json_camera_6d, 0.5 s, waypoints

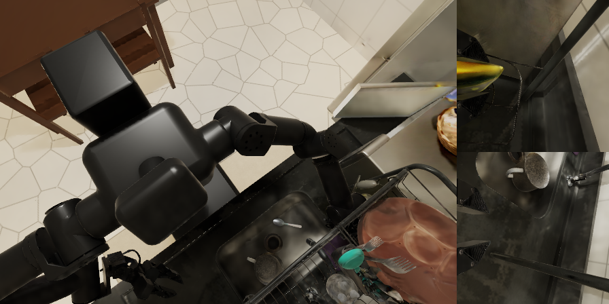R -190 496 899, 64 56 52, -51 82 -26, 36. L 597 309 1043, 76 15 63, -46 81 37, 40. Camera 1181, 0 -31 -95
{"right": {"position": [-0.190, 0.496, 0.899], "rotation": [0.573, 0.096, -0.814, -0.509, 0.820, -0.262], "gripper": 0.036}, "left": {"position": [0.597, 0.309, 1.043], "rotation": [0.450, 0.570, -0.687, -0.461, 0.808, 0.368], "gripper": 0.040}}

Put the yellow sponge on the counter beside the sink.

{"right": {"position": [-0.190, 0.496, 0.899], "rotation": [0.574, 0.096, -0.813, -0.508, 0.821, -0.262], "gripper": 0.036}, "left": {"position": [0.593, 0.321, 1.012], "rotation": [0.376, 0.550, -0.746, -0.471, 0.806, 0.357], "gripper": 0.034}}
